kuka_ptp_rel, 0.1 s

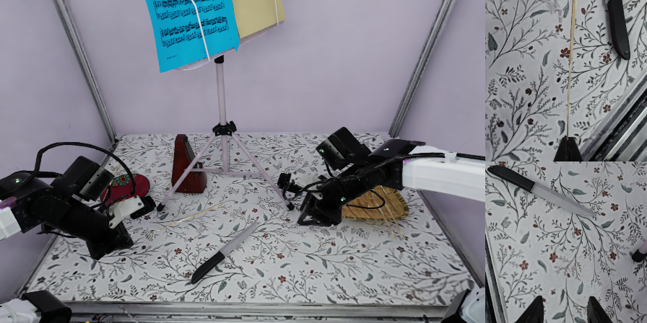R joints 43 85 65 -43 -16 -27, 230 -122 151, 15 50 -85, 96 -29 0, 35. L joints -28 55 45 -60 10 22, 162 279 133, 23 -31 -92, -79 -61 0, 1. Camera -177 8 663, 76 2 -65, 2 -100 -2

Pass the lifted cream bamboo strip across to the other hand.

R: PTP_REL {A1 0.76, A2 1.36, A3 1.92, A4 -0.35, A5 -0.44, A6 -0.99}
R: GRIP(36.1)
L: PTP_REL {A1 -1.35, A2 1.71, A3 1.12, A4 0.08, A5 0.35, A6 0.65}
L: GRIP(0.0)
